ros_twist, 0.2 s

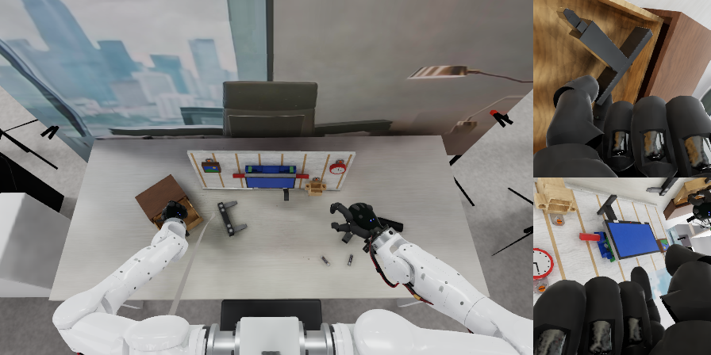R 358 -206 279, 7 85 -52, -99 -1 -15, 26, tips -19 -130 192, -9 -162 192, -19 -118 105, -9 -115 98, 5 -116 88. L 458 363 28, 1 20 -98, 99 14 4, 5, tips -9 149 193, -7 157 186, -13 122 113, 1 121 103, 13 122 91. Camera 22 -5 1233, 45 1 -89, -2 -100 -2

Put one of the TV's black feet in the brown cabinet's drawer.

right_twist: {linear: {x: 0.000, y: 0.000, z: 0.000}, angular: {x: 0.00, y: 0.00, z: 0.00}}
right_gripper: {position: 0.028}
right_thumb: {thumb_x: 0.000, thumb_y: 0.000, thumb_z: 0.000}
right_index: {index_x: 0.000, index_y: 0.000, index_z: 0.000}
right_middle: {middle_x: 0.000, middle_y: 0.000, middle_z: 0.000}
right_ring: {ring_x: 0.000, ring_y: 0.000, ring_z: 0.000}
right_little: {little_x: 0.000, little_y: 0.000, little_z: 0.000}
left_twist: {linear: {x: -0.002, y: 0.000, z: -0.020}, angular: {x: 0.00, y: 0.00, z: 0.00}}
left_gripper: {position: 0.000}
left_thumb: {thumb_x: 0.000, thumb_y: 0.000, thumb_z: 0.000}
left_index: {index_x: 0.000, index_y: 0.000, index_z: 0.000}
left_middle: {middle_x: 0.000, middle_y: 0.000, middle_z: 0.000}
left_ring: {ring_x: 0.000, ring_y: 0.000, ring_z: 0.000}
left_little: {little_x: 0.000, little_y: 0.000, little_z: 0.000}
